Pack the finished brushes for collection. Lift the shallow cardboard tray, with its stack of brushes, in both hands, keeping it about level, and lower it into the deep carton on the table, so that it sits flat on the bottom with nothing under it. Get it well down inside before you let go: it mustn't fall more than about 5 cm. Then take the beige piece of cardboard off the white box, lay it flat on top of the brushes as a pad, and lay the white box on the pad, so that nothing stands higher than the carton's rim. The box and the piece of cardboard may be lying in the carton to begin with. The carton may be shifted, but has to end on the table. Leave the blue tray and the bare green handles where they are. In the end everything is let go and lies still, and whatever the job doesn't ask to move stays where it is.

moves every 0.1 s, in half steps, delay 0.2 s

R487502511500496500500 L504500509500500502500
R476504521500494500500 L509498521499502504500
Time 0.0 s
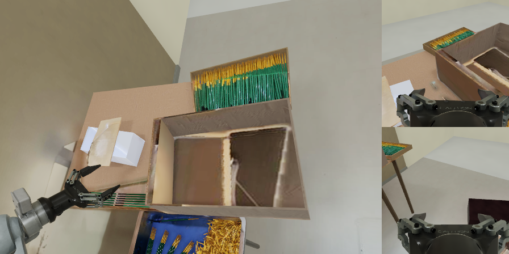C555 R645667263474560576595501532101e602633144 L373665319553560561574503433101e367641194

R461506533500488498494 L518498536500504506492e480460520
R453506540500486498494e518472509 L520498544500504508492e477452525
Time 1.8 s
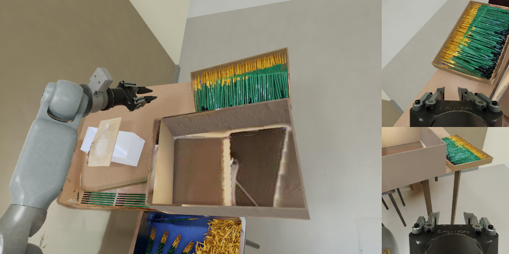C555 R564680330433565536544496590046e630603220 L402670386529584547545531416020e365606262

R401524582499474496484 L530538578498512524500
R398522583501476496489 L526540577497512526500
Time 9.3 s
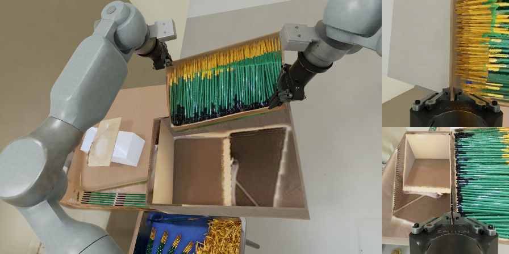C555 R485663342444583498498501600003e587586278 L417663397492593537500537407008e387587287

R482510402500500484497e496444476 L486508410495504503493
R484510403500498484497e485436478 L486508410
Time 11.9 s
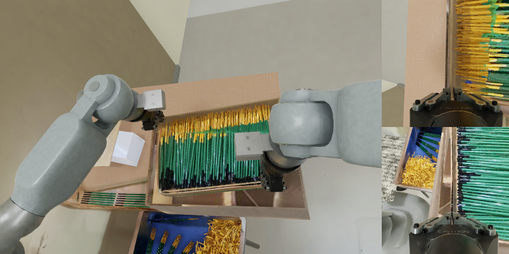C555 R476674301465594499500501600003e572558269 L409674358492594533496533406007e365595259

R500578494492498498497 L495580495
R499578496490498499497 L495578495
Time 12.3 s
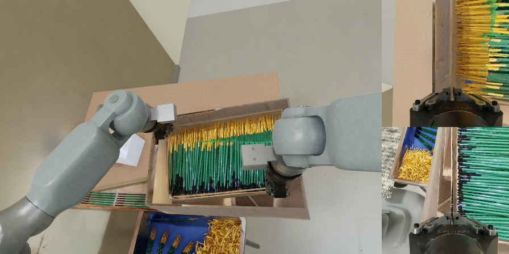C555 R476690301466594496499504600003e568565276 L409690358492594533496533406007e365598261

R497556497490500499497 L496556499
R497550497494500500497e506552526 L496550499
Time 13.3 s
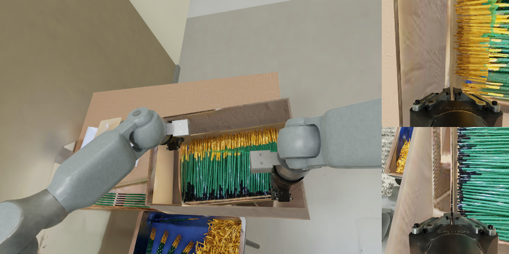C555 R476707301466594490499511599004e567580284 L409707358492594533496533406007e367599266

L496502499
L496502499
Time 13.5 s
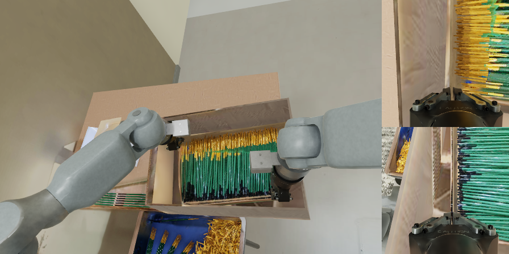C555 R476707301466594490499511599004e567580284 L409707358492594533496533406007e367599266

L496502499
L496502499
L496502499
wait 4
R498500500498500501514 L498500500500500500514
R498500500498500501511 L498500500500500500509
R500500500500500500508 L499500498500500500506
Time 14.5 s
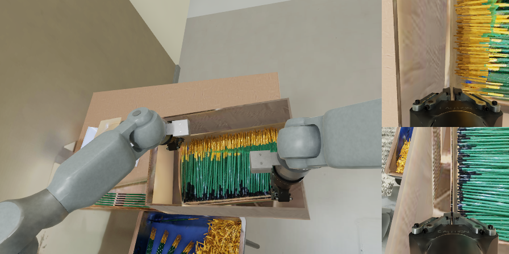C555 R476707301466593489499511599006e567581285 L409707358492594533497532405008e367599266

L505500495
R506486501 L508488492
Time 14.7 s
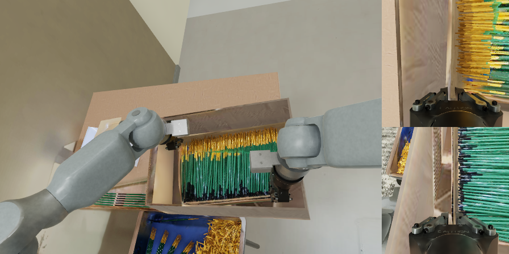C555 R476707301466593489499512599014e567581285 L408707358491594533497533406015e367599266

R510474502 L507476487499498498500
R519448507 L507450481499494496500
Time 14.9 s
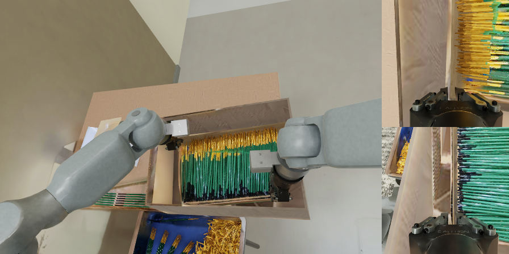C555 R476706301466593489499512599014e567580284 L408706358491594533497533406015e367598265

R527428509 L509430473499494496500
R533400515 L515404467501494496500e481494454
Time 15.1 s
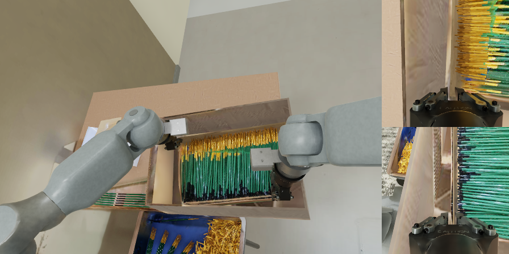C555 R478702301466593488499512599014e569577282 L408701356492594532500532405015e366598262

R541384517 L517390459501492496500e482492450
R551378519 L511394464501490494500
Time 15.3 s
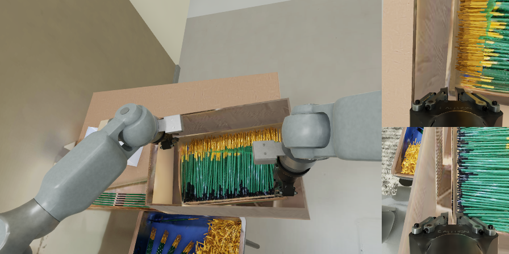C555 R481693302466593488499513599014e573571278 L409691353492594532503532405015e364598258

R560382515 L504408468500488492500
R582404502 L470436486500478494508e527392466
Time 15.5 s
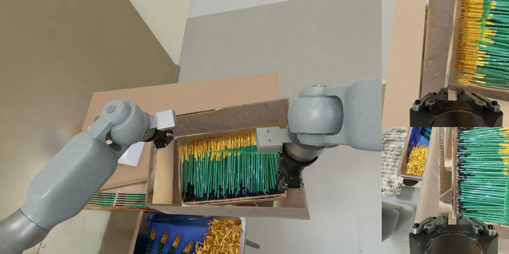C555 R487680303466593488499512599014e577564271 L411679349494594532507533406015e364592253

R603426493e549442407 L451460504501472490508e523424473
R616448482e549452405 L420486529500462485520
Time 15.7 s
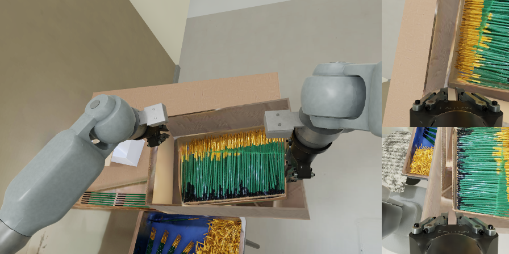C555 R494669304466593489499512599014e582558263 L410672347495595532515532407017e366582249

R618456481 L403502548501454482516
R602466479 L391516555499450479525e504500516
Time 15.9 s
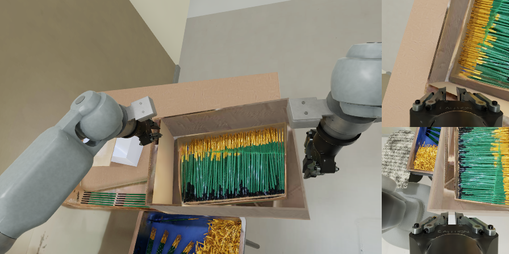C555 R506663302466593489499511599014e588554254 L402669350495595531529531409027e367578248

R583470482 L386518558501450480517
R559480486 L385514563501448480525
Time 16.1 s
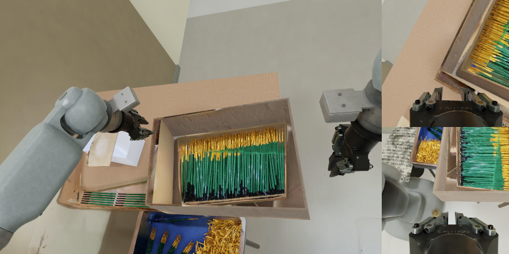C555 R517660300466593489499512599014e594552246 L392671355498595530547527416041e367579249

R541486492 L387514562502448478517e512506542
R520492495e499488481 L382510565503448480525
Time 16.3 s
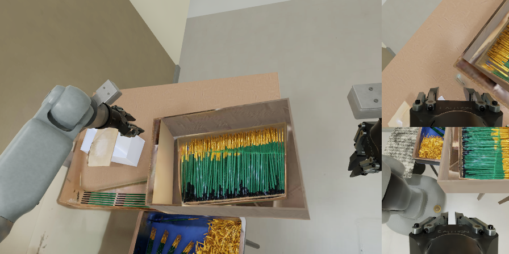C555 R524658299466593489500511599014e597552241 L381674361500596529564522427056e368580252

R506496500e490486491 L384510565503448480518
L385518563503448480529
